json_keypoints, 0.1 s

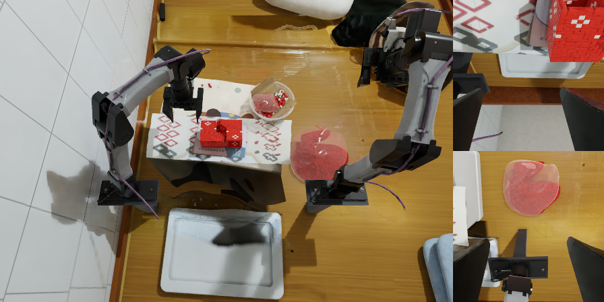R 271 -445 304, 46 1 -89, -1 -100 -2, 87. L 228 173 164, -8 1 -100, -1 -100 -1, 86. Camera -240 6 991, 38 2 -92, 0 -100 -2
{"right": {"points": [215.5, -446.2, 410.4, 272.0, -391.9, 304.9, 270.5, -498.8, 303.3]}, "left": {"points": [237.2, 172.0, 283.7, 227.6, 119.6, 163.7, 228.5, 226.1, 164.4]}}

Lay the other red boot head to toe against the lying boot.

{"right": {"points": [215.6, -446.2, 410.5, 272.1, -391.9, 305.0, 270.7, -498.9, 303.4]}, "left": {"points": [235.2, 178.5, 288.5, 228.2, 126.1, 168.2, 229.4, 233.1, 169.1]}}
